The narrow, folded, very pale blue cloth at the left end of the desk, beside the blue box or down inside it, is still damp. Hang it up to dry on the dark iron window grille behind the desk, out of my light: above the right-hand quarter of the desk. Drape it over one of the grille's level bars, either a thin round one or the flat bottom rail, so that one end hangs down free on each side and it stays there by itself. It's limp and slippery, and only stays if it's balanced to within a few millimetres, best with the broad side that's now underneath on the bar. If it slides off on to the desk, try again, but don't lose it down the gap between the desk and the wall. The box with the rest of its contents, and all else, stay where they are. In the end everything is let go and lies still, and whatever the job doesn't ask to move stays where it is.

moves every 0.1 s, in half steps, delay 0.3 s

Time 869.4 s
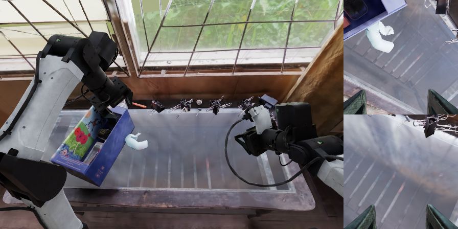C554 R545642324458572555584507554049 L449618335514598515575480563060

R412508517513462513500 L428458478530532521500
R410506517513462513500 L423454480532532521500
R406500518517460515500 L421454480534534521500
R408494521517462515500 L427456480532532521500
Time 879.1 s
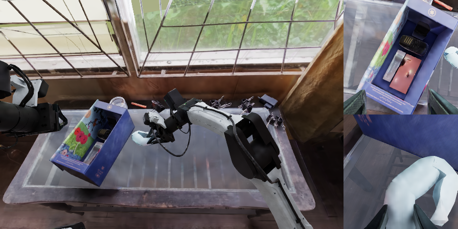C554 R467666332418549470478522595024 L410606317496587548599497513060

R517400541478540520490
R517396541478540520490
R517398543478540518490
R519402542478540518490
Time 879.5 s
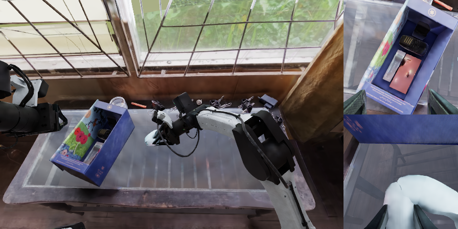C554 R472666332414546477499542591024 L410606317496587548599497513060

R521406542479542516490
R522408544481542514490
R524408546481544514490
R524408546481544512490
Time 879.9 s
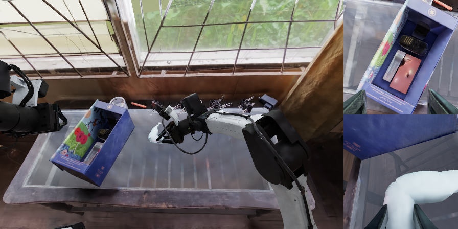C554 R476663334410542486516560579024 L410606317496587548599497513060

R526410546481544512490
R526410546481544512490
R528414544481544512490
R528416544481544512490
